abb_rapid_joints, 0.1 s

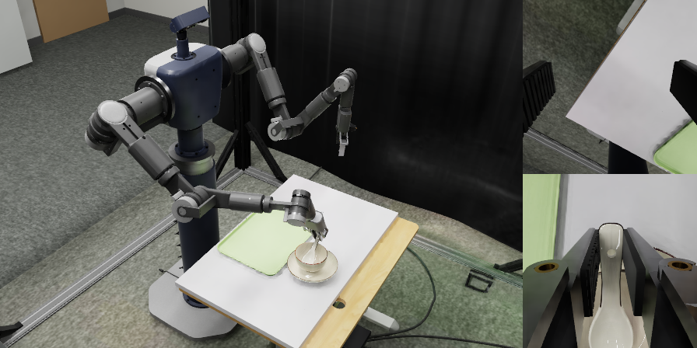R joints -37 92 67 -45 46 88 -75, 598 -27 96, -3 50 -87, 100 5 -1, 15. L joints -129 -106 91 -104 21 144 -29, 460 396 197, -4 1 -100, 57 -82 -3, 75. Camera 1206 -1305 1325, -46 69 -56, 83 56 0
T_ROB_R: MoveAbsJ [-37.2,91.7,67.0,-44.7,46.2,87.8,-75.0], vmax, fine, tool0;
T_ROB_R: g_MoveTo 15.5;
T_ROB_L: MoveAbsJ [-128.5,-106.3,91.1,-103.9,20.8,144.0,-29.3], vmax, fine, tool0;
T_ROB_L: g_MoveTo 74.6;

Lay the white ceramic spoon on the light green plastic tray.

T_ROB_R: MoveAbsJ [-36.2,91.6,66.8,-49.6,45.8,91.1,-67.9], vmax, fine, tool0;
T_ROB_R: g_MoveTo 0.0;
T_ROB_L: MoveAbsJ [-124.9,-109.2,98.3,-107.1,16.6,141.7,-21.1], vmax, fine, tool0;
T_ROB_L: g_MoveTo 67.0;
